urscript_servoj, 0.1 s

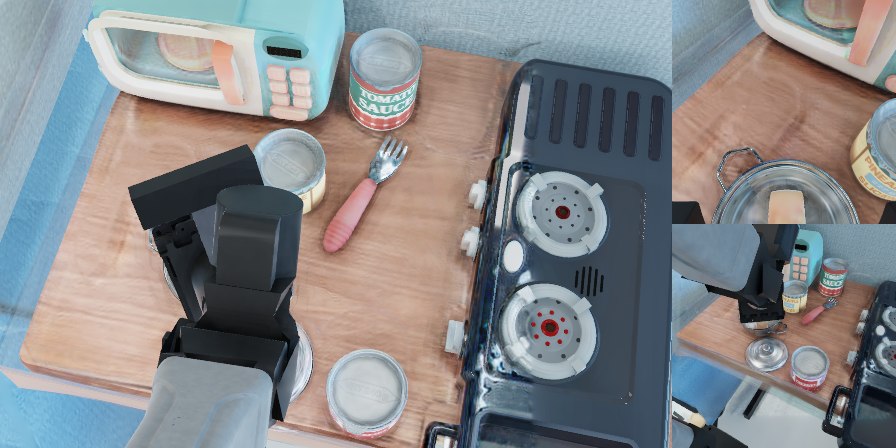R joints 4 82 30 6 -24 -22, 313 73 31, 61 44 -66, 58 -82 -1, 35. Camera 88 -78 747, 37 8 -92, 21 -98 0
servoj([0.0620, 1.4337, 0.5249, 0.1090, -0.4131, -0.3809])
rq_move(136)

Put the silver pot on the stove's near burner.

servoj([0.0618, 1.3754, 0.5557, 0.0201, -0.4132, -0.3810])
